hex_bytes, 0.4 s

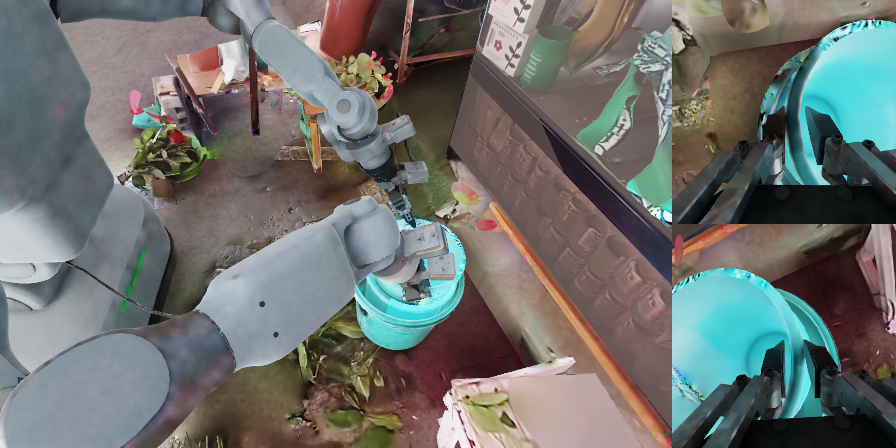R 180 668 392, 48 86 20, 3 21 -98, 18. L 172 670 570, 49 87 -13, 6 -18 -98, 19. Camera 948, 0 77 64, 100 0 0

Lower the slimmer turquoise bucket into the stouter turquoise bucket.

8157E17F780781B8038BF8168337EF7DF80E8028B7
